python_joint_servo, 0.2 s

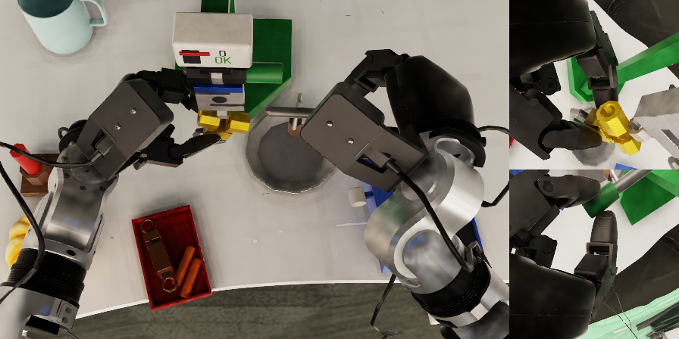R joints -23 -11 29 -30 -85 76 50, 312 -81 210, 31 49 -81, 94 -29 18, 16, tips 4 72 129, 2 96 125, -44 44 62. L joints -33 35 -33 18 -23 14 -9, 341 50 162, -19 -84 -50, -98 21 2, 17, tips 17 -70 128, 17 -90 131, -33 -36 59. Camera 65 55 777, 34 -6 -94, -18 -98 0
right.servo_j([-0.409, -0.193, 0.501, -0.517, -1.479, 1.325, 0.872])
right.gripper.move(0.016)
right.move_thumb(0.004, 0.072, 0.129)
right.move_index(0.002, 0.096, 0.125)
right.move_middle(-0.044, 0.044, 0.062)
left.servo_j([-0.585, 0.619, -0.585, 0.321, -0.400, 0.236, -0.158])
left.gripper.move(0.017)
left.move_thumb(0.017, -0.070, 0.128)
left.move_index(0.017, -0.090, 0.131)
left.move_middle(-0.033, -0.036, 0.059)

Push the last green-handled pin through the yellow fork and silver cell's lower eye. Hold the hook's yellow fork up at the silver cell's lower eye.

right.servo_j([-0.395, -0.159, 0.467, -0.513, -1.512, 1.274, 0.882])
right.gripper.move(0.000)
left.servo_j([-0.568, 0.560, -0.549, 0.417, -0.450, 0.143, -0.202])
left.gripper.move(0.000)
